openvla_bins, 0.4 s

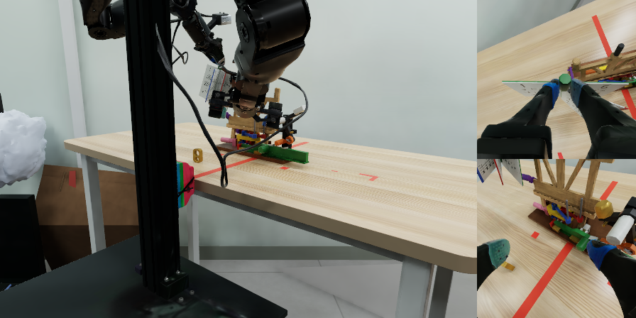R 15 -102 840, -2 15 99, 98 18 0, 93. L -55 -286 998, 48 57 67, 55 40 -73, 14. Camera 230, 0 -97 -25

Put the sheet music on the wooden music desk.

128 128 128 128 128 128 254 152 126 112 112 100 92 0
